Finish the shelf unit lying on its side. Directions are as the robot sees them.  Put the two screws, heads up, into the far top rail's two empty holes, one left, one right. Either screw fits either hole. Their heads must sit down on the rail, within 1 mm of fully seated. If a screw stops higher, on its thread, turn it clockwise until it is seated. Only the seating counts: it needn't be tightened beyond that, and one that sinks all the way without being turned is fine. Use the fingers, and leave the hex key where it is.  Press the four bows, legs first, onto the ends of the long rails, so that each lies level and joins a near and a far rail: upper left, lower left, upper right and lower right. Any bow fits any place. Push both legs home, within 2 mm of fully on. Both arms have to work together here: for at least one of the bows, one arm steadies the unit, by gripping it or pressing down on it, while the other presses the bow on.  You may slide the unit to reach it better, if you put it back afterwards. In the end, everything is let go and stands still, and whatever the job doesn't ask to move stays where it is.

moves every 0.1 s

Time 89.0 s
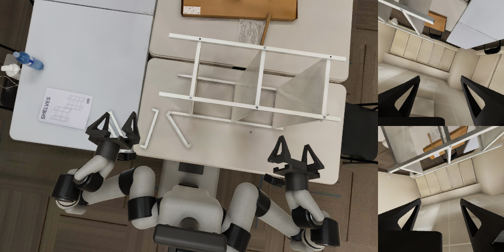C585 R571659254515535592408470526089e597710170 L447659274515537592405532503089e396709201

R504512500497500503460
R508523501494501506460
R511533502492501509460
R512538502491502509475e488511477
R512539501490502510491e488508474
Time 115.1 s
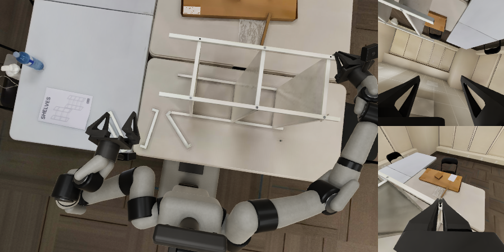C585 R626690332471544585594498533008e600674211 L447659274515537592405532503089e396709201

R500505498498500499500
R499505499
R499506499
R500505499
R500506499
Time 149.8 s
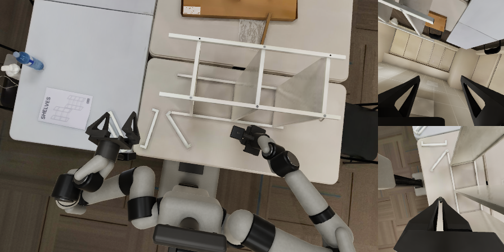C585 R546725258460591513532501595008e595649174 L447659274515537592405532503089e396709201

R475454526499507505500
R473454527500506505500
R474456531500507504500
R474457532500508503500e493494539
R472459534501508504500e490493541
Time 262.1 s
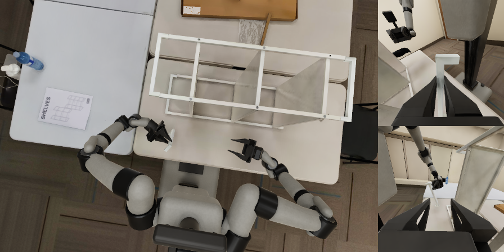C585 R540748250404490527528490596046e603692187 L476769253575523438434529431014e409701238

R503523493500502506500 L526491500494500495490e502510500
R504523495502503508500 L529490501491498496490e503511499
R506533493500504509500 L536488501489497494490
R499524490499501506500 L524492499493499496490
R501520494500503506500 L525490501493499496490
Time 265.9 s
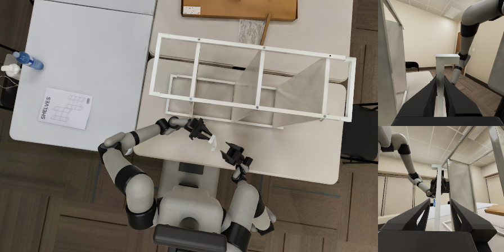C585 R537772248433441546553505585046e574743169 L525751257584478450447492415014e421714243

R499504498
R499503499
hold
hold
hold
R490495503498500499500
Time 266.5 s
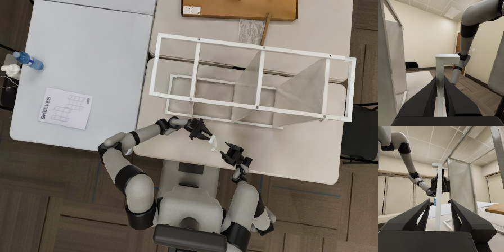C585 R537772248433442546553506585046e574743169 L525751257584478450447492415014e421714243

R482490506
R482488504499498500500
R488487509
R487485512
R487486510
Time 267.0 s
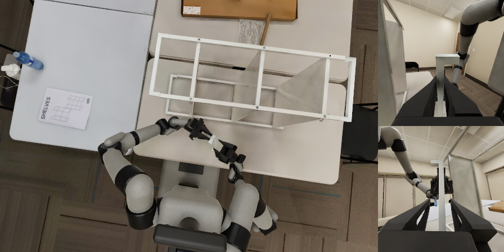C585 R528768252433443548552510585046e576742170 L525751257584478450447492415014e421714243

R492490507
R495493504
R497495503
R499497502501500500460
R500497501501500500460e498501498
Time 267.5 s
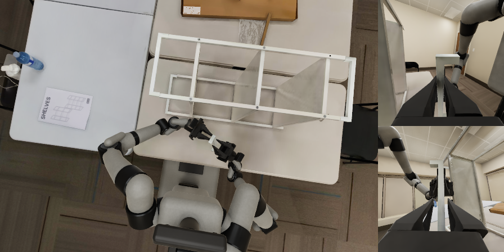C585 R526766254433443548553509585023e576742171 L525751257584478450447492415014e421714243

R500498500501500500469
R500497500501500499487
R500498499501499500487
R499498499501499500487
R499498499
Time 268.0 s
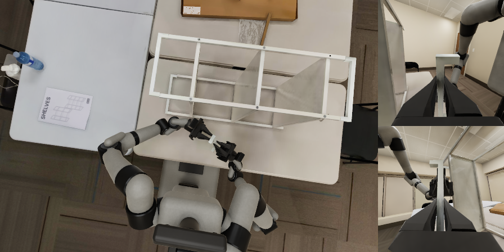C585 R526766254432444548552509585014e576742171 L525750257584478450447492415014e421714243

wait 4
R499498500
R499498500
hold
L501500500500500500527
L500500500500500500527
L500500500500500500522
L500500500500500500505
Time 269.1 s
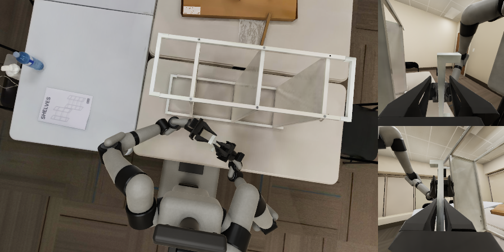C585 R526765253432443546552508585014e576742171 L525750257584478450447492415039e421714243

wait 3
L494501504
L488503507
L478506513
L470509520
L478507514
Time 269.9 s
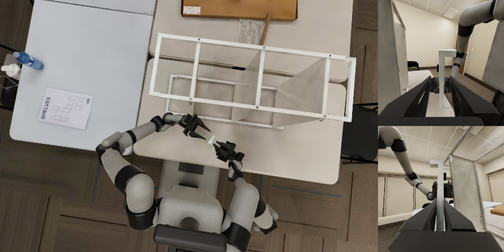C585 R526765253432443546552508585014e576742171 L518752261583479449447492416039e420714242

R511505491495502499490 L490506501504501502505
R523509482491503497490 L497504493509502504505
R528513476489503496490 L498506490511503506500
R529513478489504496490 L497503495512502506500
R530511481489504496490 L497504497513502506500
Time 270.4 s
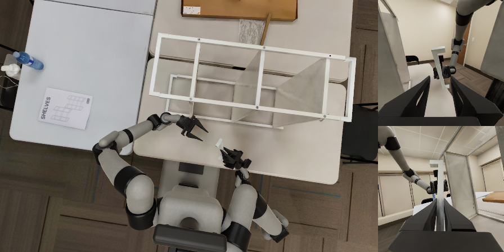C585 R536770245432454558556518580014e585733166 L515756260583494445445500416044e418710243

R530512481489504496490 L497504495512503506500e494491499
R531512482489505496490 L497504495512503506500e494492499
R531513483489505496490 L497505498511502506500
R531513484490505495490e513480496 L496508497511502506500
R532513486490505495490e512481498 L497505497511502506500
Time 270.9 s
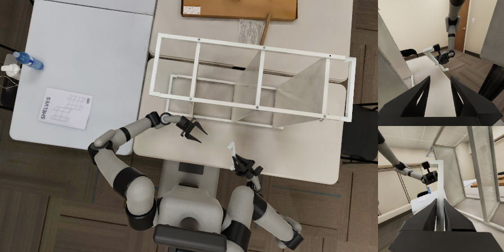C585 R552776238435471571565528571014e593722164 L514759258581514442441512420044e416705243

R531514486490506496490 L497504497512502506500
R530514487490506496490 L496505499511503506500
R532514489490507495490 L496506500511503506500
R534515490489507494490 L497507500512502507500
R531515490490506495490 L497506499512502506500
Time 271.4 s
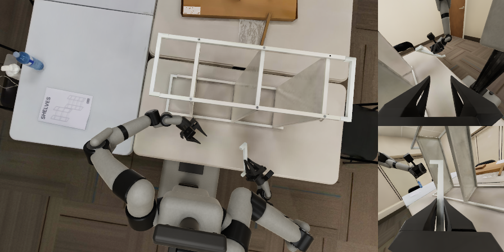C585 R568783233443489581575534557014e598714166 L513762257576534444436522426044e415699244

R531515492491507495490 L497505501512502506500
R533515493491508495490 L496506502512502506500
R532514494491507495490 L497505502511502506500
R533514496491507495490 L496506503511502506500
R534515498490508495490 L496506503512503506500e496494498
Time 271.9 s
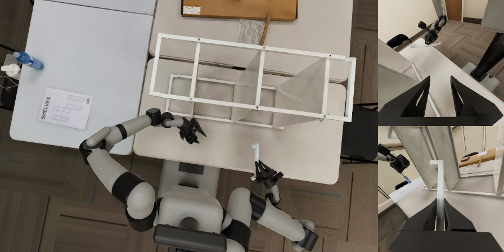C585 R584790231454506588584535542014e600710169 L512765257569552450430529435044e414694245

R532514499491508495490 L496506503512502506500e496495497
R532513501492508495490 L497506504511502506500
R535513503492509495490 L496507504512502506500
R535511505492508495490 L497506505512502505500
R534509507492508495490 L497505505512502505500
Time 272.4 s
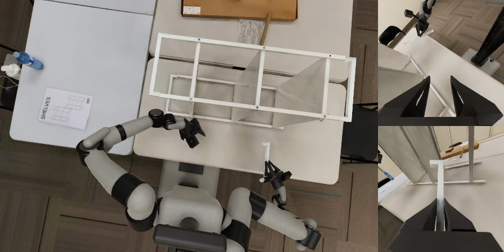C585 R600798230468524592591533523014e601707171 L511768259562567459425535444044e413690244

R536508510493509494490 L496507505512502506500
R536507511494508494490 L496506505511502506500
R535506513493508494490 L496506506511502506500
R536505514493508494490 L496507507512502506500
R536503515493508494490 L496507506512502505500
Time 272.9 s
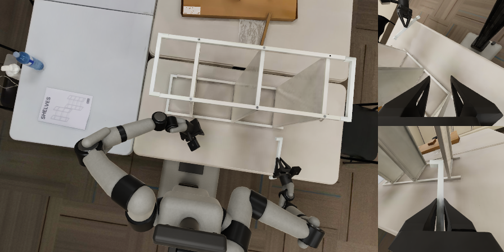C585 R617803235486539591596527503014e603705174 L509772261553580472419538455044e413687244

R535501517493507494490 L497507506512502505500
R534501518493507494490 L497507507512502506500
R535499519493507493490 L497507507511502505500e499502499
R534496521493506494490 L498507508512503505500e499503499
R533494522492505494490 L497508506511503505500
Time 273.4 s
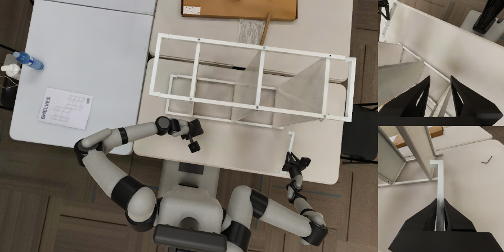C585 R633805242501553585598518488014e604702177 L508775266545589489414539467044e413687244

R535492523493505493490 L495509506511502506500
R533489525493503493490 L496510504511502506500
R531488524492503494490 L499508506511503506500
R528486525492502494490 L499507508511503506500
R525484523493501494490 L498510510514503507500
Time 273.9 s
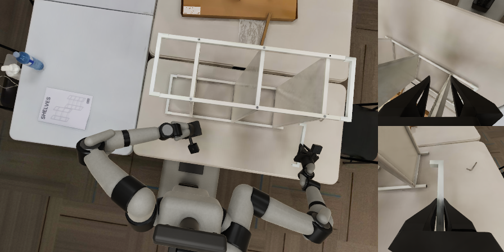C585 R648800253511565575598505482014e605699180 L505781269535594506409535478044e415687245

R521484521493500494490 L496513510516504508500
R511490512496500497490 L496514510517504508500
R505494506 L496514513517504508500e506513503
R502499501 L496515513517504508500e507515503
L495519513516503508500
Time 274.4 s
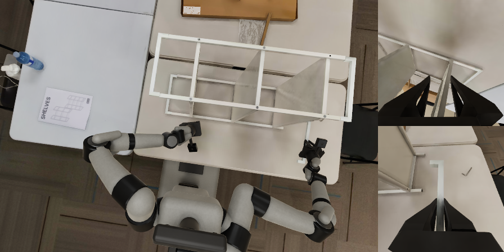C585 R652797257513568572598501482014e606698182 L503787276523591533404527495044e418692247

L494521510516504509500
L495519511516504509500
L496519513516504509500
L496518512515503508500
L498512506509502505500
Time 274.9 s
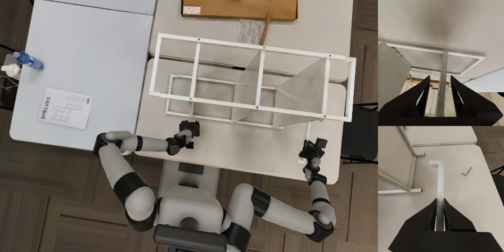C585 R652797257513568572598501482014e606698182 L500796282513582555401512507044e424699249

L499510504507502504500
L498510508509502504500
L497511506508501504500e505514498
L498510502505501503500
L499508501504501502500
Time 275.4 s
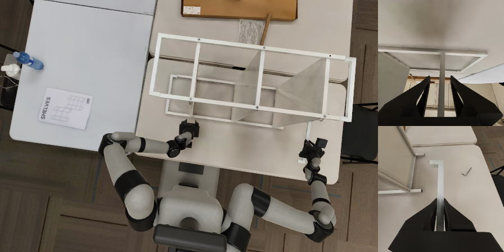C585 R652797257513568572598501482014e606698182 L498801284511576564401505511044e427704249

L498505505505500502500
L499504504504500502500
L499506502504501503500
L498507501504501503500
L499504501
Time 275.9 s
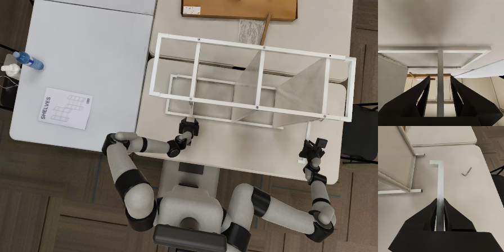C585 R652797257513568572598501482014e606698182 L498803287509571570401500513044e428706249

L500502500
hold
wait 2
L501508507500499500496
L503515513
L503515512
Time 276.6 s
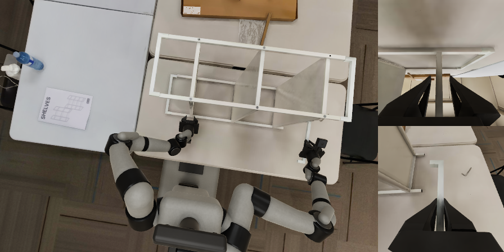C585 R652797257513568572598501482014e606698182 L497806290508570571401499512040e430708249

L504512508
L503511505
L501511505
L502509504
L502508503
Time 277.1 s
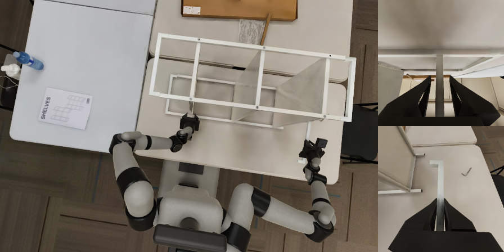C585 R652797257513568572598501482014e606698182 L499810295509570571401500512040e433712249

L502506501
L501506502
L501507502
L500507503
L501505500499501500460
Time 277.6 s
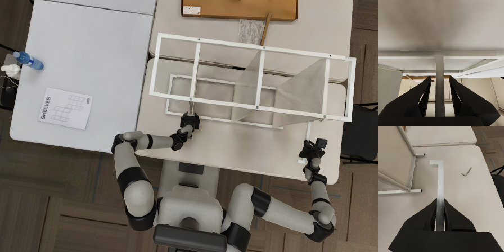C585 R652797257513568572598501482014e606698182 L499812297509570571401500512032e434713249

L501503499499500500460
L501502498499500500475
L501502498499500500486
L501502498499500500486
L501502498499500500486
L500502498
L501502498
L501502498
L500502498
L500502498
L501502498
L500502498
L501502498
L500502498
L501502498
L501502498
L500502498
L500502498
L502497501500500499490
L504492504501500499490
L503489506502500499490
L503489505
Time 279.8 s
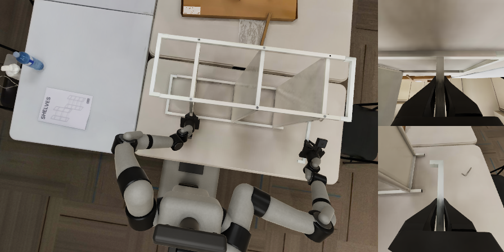C585 R652797257513568572598501482014e606698182 L499812296509570571401500513014e434713249

L499490505
L493492507502500500490
L488492509
L486491509
L481491509503501500490
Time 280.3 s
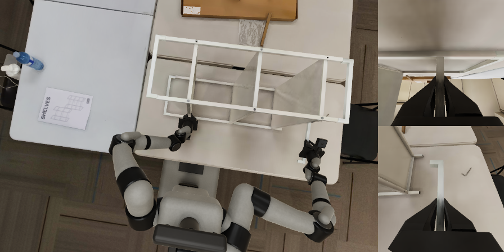C585 R652797257513568572598501482014e606698182 L496812295509571570401500513014e432712248

L479491509503501500490
L477491509503501500490
L478491509
L477491509503501501490
L477491509503501501490
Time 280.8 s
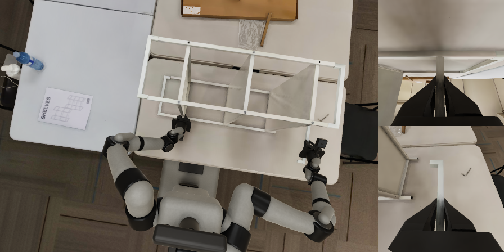C585 R652797257513568572598501482014e606698182 L487812294511571570401500516014e427709247

L479491509503500500490e486493495
L482492510503500500490e487494495
L487491510503500500490
L491491510
L495491510503500500490
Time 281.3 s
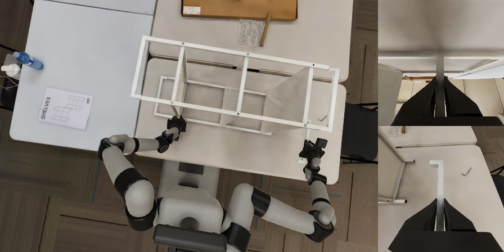C585 R652797257513568572598501482014e606698182 L482812293512571569401500517014e423708245

L498490511503501499490
L498493509
L498496507502500500490
L500497506
L500499504501501500490
L500501503
L499504501
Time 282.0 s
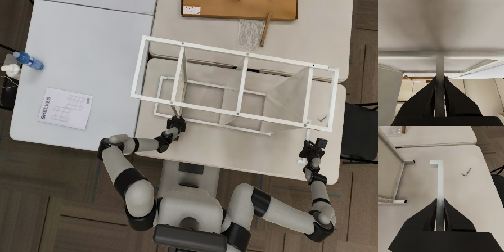C585 R652797257513568572598501482014e606698182 L482812293513571570402500517014e423708245

L498503502
L498501503
L498501503
L499501503
L498501503
L498501503
L498501503
L498501503
L499501503
L499501503
L498501503
L498501503
L498501503
L498501503
R496505511501500501490 L499501503
R492510521501501503490 L499501503
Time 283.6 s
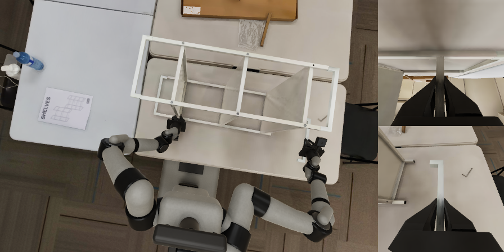C585 R652798259513568572598500482014e605700181 L482812293513570570402500518014e423708245

R488516528502501505490 L498501503
R488519530502499504490 L498501503
R487518534503498504490 L498501503
R486517537502497503490 L498501503
R486517536502496502490 L498501503
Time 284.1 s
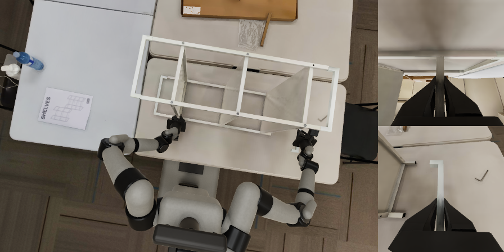C585 R648807272508568573599505484014e598719185 L482812293513570570402500518014e423708245

R484519535502496502490 L498501503
R482519534501498500490 L498501503
R480518535501500498490 L498501503
R481515534 L498501503
R487509524501500499490 L498501503
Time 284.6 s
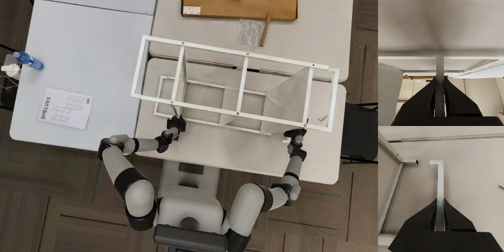C585 R641818285508569572599503486014e589728201 L482812293513570570402500518014e423708245

R490505520501502499490 L498501503
R492503519501503497490 L499501503
R495503518501503497490 L498501503
R494502513 L498501503
R490501510e495504502 L498501503
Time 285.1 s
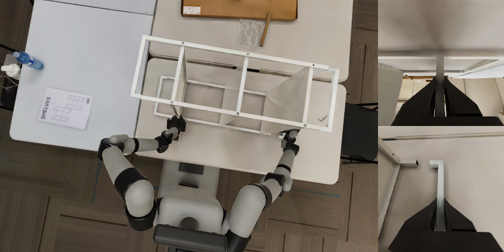C585 R637822292512568572599500483014e583730211 L482812293513570570402500518014e423708245

R491500507e498505496 L498501503
R493503503 L498501503
R495504500 L498501503
R495505500 L498501503
R493505500 L499501503
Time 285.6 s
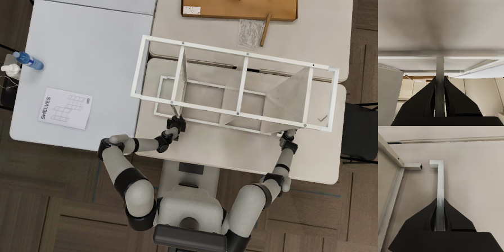C585 R635822294512567573599500483014e582731210 L482812293513570570402500518014e423708245

R492504502 L498501503
R494502502 L498501503
R497501501 L498501503
R497501500 L498501503
R498501500 L498501503
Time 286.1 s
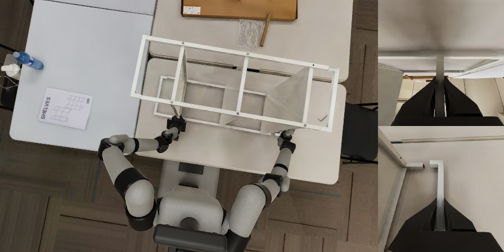C585 R633823295512567573599500483014e582732210 L482812293513570570402500518014e423708245

R498501500 L498501503
L499501503
L499501503
L498501503
R498501500 L498501503
L498501503
L498501503
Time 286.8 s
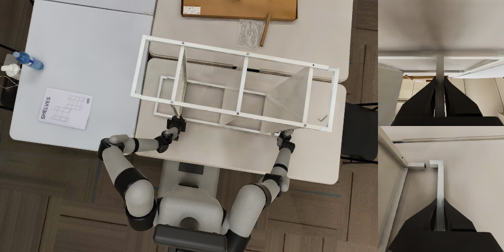C585 R632823295512567573599501484014e582732210 L482812293513570570402500518014e423708245

L499501503
L498501503
L499501503
R499502498 L498501503
R498503498 L498501503
R498503498 L499501503
R498503499 L498501503
R496501500 L498501503
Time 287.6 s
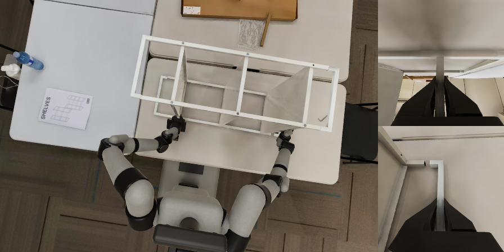C585 R631824294512567573599500483014e582732209 L482812293513570570402500518014e423708245

R495500501 L498501503
R493501501 L499501503
R495501500 L498501503
R493501501 L498501503
R491500502 L499501503
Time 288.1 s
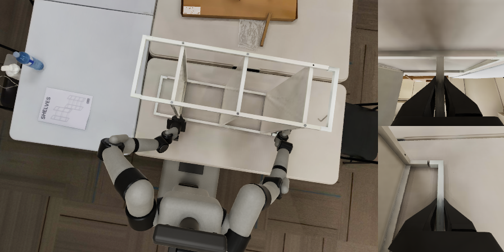C585 R629824294513567573599500483014e582733207 L482812293513570570402500518014e423708245

R489501503500499501490 L501501502499500500490
R487503504500498502490 L502501501
R487503505500499503490 L504501501499501499490
R484504506501499504490 L506501500
R482504507501496504490 L507501499
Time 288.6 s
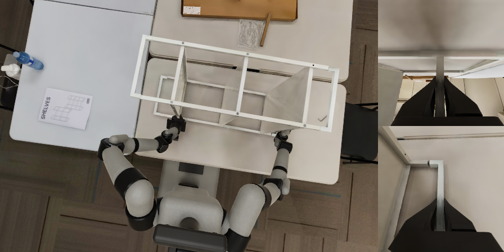C585 R628824294513568572598500482014e583733206 L482812294513570570402500518014e423708245

R500500500500500500490 L500500500500500500490
R500500500 L500500500
hold
R497500502
R497500502
R495500502 L501501502
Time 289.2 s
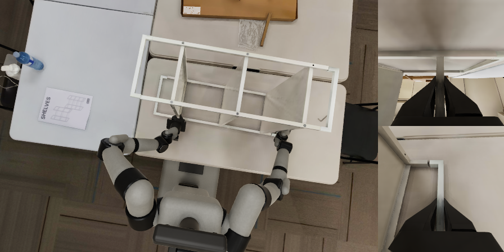C585 R629824294513568572598499482014e583733206 L482812294513570570402500518014e423708245

R494500502 L500501504
R490501503501498502490 L501502502499501500490
R486502505501498503490 L503502500
R483503507501496504490 L505501499
R479504508502494504490 L507501498498501499490
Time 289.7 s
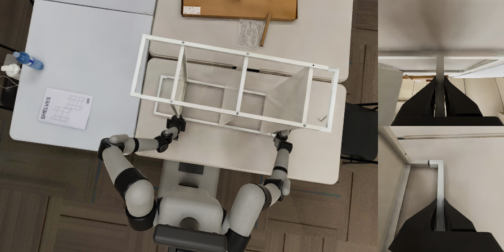C585 R628824294513568572598499483014e583733205 L481812294513570571402500518014e423708245

R477505508502494505490 L508501498
R475505510502494505490 L509501497498502499490
R475505510501496505490 L509501497
R476505509501498504490 L509502497
R477504510501499504490 L509501497
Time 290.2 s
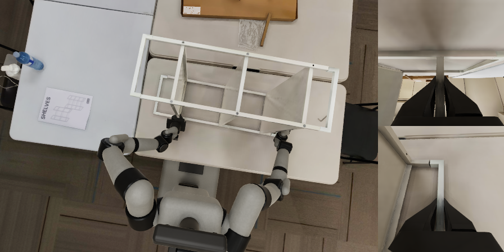C585 R627824294513568572599500483014e583733205 L481812294513570571402500518014e423708245

R478504509502500504490 L509501497
R484503506501499503490 L507501497
R487502505501498503490 L506501498
R489502505501498502490 L505501498499501499490
R490502505501498502490 L505501498
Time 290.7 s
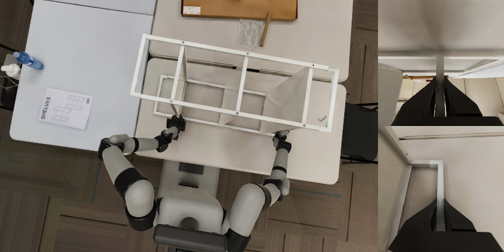C585 R627824294514568572598500482014e583733205 L481812294513570570402500518014e423708245

R492501504 L504501499
R494501502 L503501499
R496501501500498501490 L502501500499500500490
R498500501 L502501500
R498500501
